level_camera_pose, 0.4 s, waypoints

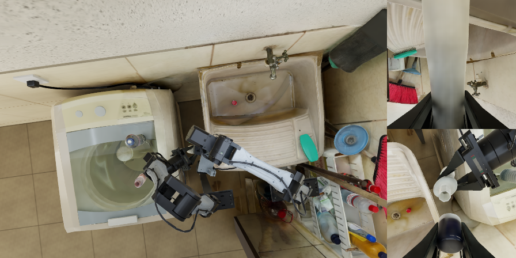R 38 1041 -29, -23 97 -2, -97 -22 10, 23. L 13 1171 -49, 76 44 49, -50 -9 86, 33. Camera 1379, 0 100 4, 100 0 0
R510760243477597498403478510023 L503793238576544549450491586033

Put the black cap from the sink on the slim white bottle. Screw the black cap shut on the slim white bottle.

R510762243479598497403479510000 L503792238576544549450491586000
